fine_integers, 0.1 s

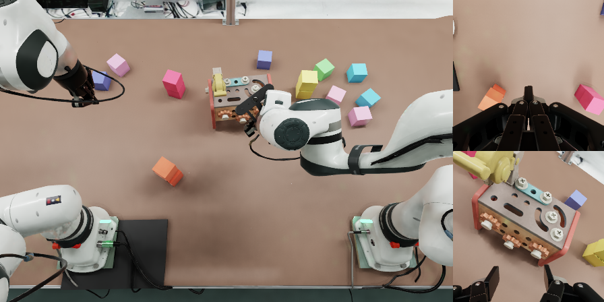R 331 -80 237, 55 8 -83, 54 -80 28, 61. L 330 422 341, 0 0 -100, 100 1 0, 1. Camera -87 27 1040, 35 0 -94, 0 -100 0
33060,-8007,23735,27443,9542,8706,6070,33007,42190,34134,-22056,-22344,6,66

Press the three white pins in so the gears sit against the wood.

32756,-6125,23136,29106,5793,9013,6034,33011,42186,34124,-22057,-22335,25,1
